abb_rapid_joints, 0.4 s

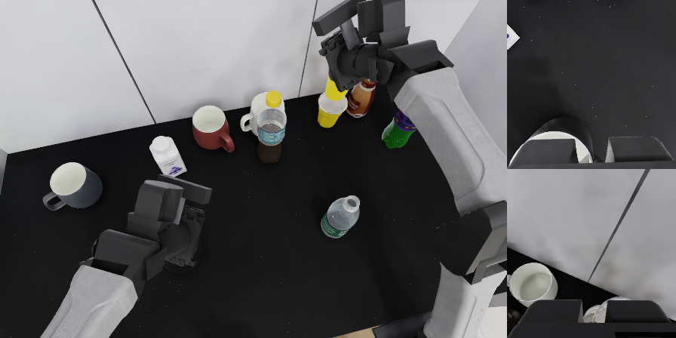R joints 1 123 124 -43 -6 -19, 561 -296 204, 75 11 -66, 29 -94 17, 1. L joints -32 100 78 -42 8 2, 317 85 90, 30 -34 -89, -59 -80 11, 4. Camera 152 1 749, 41 -12 -90, -28 -96 0
T_ROB_R: MoveAbsJ [0.6,122.5,123.8,-42.7,-5.6,-18.6], vmax, fine, tool0;
T_ROB_R: g_MoveTo 1.3;
T_ROB_L: MoveAbsJ [-31.7,100.4,78.3,-41.7,7.9,1.9], vmax, fine, tool0;
T_ROB_L: g_MoveTo 3.8;

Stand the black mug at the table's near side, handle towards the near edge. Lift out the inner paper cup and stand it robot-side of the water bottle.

T_ROB_R: MoveAbsJ [0.6,125.1,128.9,-47.5,-5.7,-18.5], vmax, fine, tool0;
T_ROB_R: g_MoveTo 1.4;
T_ROB_L: MoveAbsJ [-31.8,99.7,82.9,-43.1,7.5,1.5], vmax, fine, tool0;
T_ROB_L: g_MoveTo 0.0;
